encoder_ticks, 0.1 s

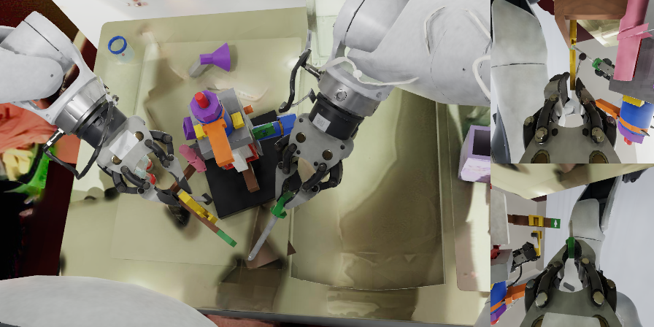R joints 11 -62 -41 -76 81 44 75, 284 -83 181, -69 50 -52, -51 -85 -13, 10. L joints -25 -63 57 -94 -127 39 -47, 275 48 220, -51 -68 -53, 81 -59 -3, 10. Camera 105 -205 847, 31 25 -92, 11 -97 -23
2170,1343,1578,1186,2974,2546,2896,10,1760,1336,2691,978,606,2496,1515,10

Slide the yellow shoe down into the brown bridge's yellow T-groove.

2183,1327,1547,1191,3001,2525,2898,0,1760,1328,2700,985,602,2494,1510,0
